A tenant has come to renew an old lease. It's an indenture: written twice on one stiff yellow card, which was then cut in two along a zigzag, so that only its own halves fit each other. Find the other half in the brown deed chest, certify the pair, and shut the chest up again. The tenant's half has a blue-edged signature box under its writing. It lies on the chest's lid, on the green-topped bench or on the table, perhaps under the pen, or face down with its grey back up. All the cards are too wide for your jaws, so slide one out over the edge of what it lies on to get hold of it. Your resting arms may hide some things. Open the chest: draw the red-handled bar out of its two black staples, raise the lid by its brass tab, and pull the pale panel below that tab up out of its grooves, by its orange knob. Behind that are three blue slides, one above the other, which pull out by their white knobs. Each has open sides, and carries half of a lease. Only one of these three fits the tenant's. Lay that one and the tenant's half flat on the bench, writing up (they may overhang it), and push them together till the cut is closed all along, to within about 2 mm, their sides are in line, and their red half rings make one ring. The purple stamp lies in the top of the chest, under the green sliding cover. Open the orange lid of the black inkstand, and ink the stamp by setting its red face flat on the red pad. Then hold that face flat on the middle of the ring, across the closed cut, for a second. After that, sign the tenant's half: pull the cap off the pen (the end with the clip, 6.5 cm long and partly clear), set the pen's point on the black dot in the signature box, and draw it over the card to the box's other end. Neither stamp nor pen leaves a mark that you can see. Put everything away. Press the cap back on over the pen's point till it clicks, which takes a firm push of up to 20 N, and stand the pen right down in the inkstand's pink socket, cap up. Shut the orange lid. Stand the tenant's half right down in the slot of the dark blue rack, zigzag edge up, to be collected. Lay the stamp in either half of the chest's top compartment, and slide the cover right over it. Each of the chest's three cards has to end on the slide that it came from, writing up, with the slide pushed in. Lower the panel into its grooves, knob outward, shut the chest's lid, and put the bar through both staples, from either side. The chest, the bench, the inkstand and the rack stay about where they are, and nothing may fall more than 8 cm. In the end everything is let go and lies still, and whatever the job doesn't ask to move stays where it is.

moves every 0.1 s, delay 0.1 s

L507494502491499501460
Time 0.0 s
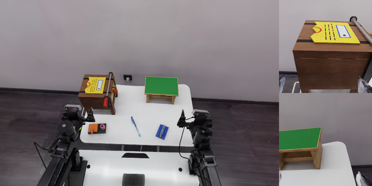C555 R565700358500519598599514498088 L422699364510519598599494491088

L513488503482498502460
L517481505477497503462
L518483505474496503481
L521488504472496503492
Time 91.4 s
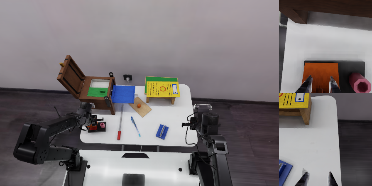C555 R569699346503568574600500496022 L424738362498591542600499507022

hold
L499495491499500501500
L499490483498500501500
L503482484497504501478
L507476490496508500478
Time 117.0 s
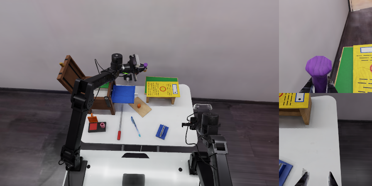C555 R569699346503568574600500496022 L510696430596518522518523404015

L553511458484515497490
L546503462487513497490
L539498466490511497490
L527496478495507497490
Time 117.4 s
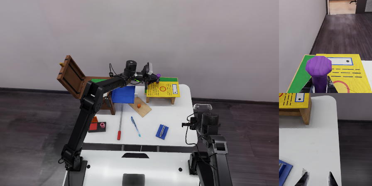C555 R569699346503568574600500496022 L528704414598519502502502400015

L518496488500504496490
L509504496501502497490
L504511499
L501507500
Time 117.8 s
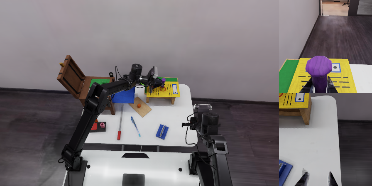C555 R569699346503568574600500496022 L534708409598518497498498400015

L501498500
L501489501503501498490
L501489501503501498490
L501489501502501498490
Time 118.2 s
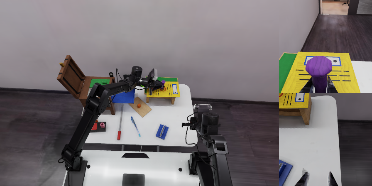C555 R569699346503568574600500496022 L534712409598519497498497400015

L501490500
L501492500
L500494500
L500495500
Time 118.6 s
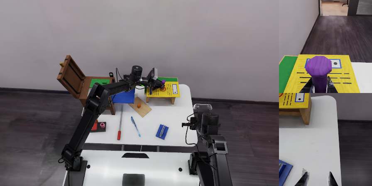C555 R569699346503568574600500496022 L535710409598518497497498400015

L500497500
L500497500
L500498500
hold
hold
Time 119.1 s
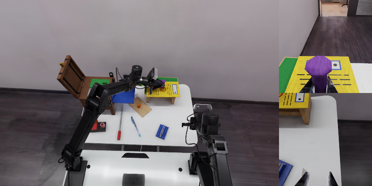C555 R569699346503568574600500496022 L535710409598517496497498400015

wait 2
L501501499
L501502498
L501502498
L501502499
L501507499
